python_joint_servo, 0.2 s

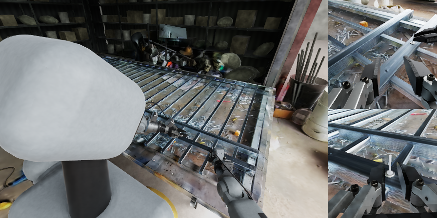R joints -26 44 -30 94 57 -4 11, 654 -78 105, 84 47 -27, 49 -87 0, 19. L joints -29 -32 86 -98 -83 -5 7, 612 94 175, 62 -68 -39, -74 -67 -1, 31. Camera -50 -197 807, 70 47 -54, 56 -83 0
right.servo_j([-0.458, 0.761, -0.515, 1.638, 0.988, -0.062, 0.191])
right.gripper.move(0.019)
left.servo_j([-0.511, -0.558, 1.509, -1.712, -1.448, -0.093, 0.128])
left.gripper.move(0.031)

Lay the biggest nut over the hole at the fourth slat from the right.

right.servo_j([-0.474, 0.701, -0.492, 1.766, 1.036, -0.141, 0.292])
right.gripper.move(0.020)
left.servo_j([-0.436, -0.517, 1.493, -1.698, -1.431, -0.159, 0.089])
left.gripper.move(0.024)
